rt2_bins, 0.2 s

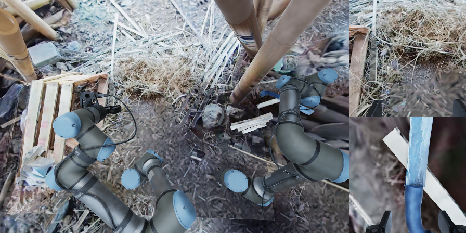R 579 -724 141, 13 2 -99, -92 38 -11, 62. L 377 369 442, 51 2 -86, 1 -100 -1, 87. Camera 144 13 1141, 25 4 -97, 1 -100 -4

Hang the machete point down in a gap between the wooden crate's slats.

0 132 129 100 127 127 127 74 128 128 128 128 128 128 1
